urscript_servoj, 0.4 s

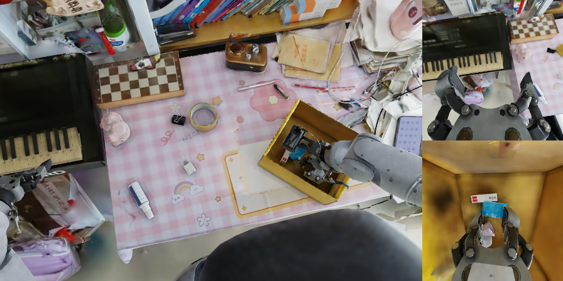R joints -41 -22 13 -102 -30 -6 36, 379 -264 34, 31 32 -90, 72 -69 0, 44. L joints 85 -67 -122 -108 52 -28 -64, 458 458 239, 80 -10 -59, -14 -99 -2, 121. Camera 191 51 1032, 28 -6 -96, -20 -98 0
servoj([-0.7071, -0.3789, 0.2284, -1.7763, -0.5309, -0.1000, 0.6354]) # right
rq_move(163) # right
servoj([1.4868, -1.1630, -2.1273, -1.8832, 0.9003, -0.4803, -1.1122]) # left
rq_move(0) # left

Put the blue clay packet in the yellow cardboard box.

servoj([-0.7249, -0.3991, 0.2171, -1.7460, -0.5446, -0.0903, 0.6087]) # right
rq_move(249) # right
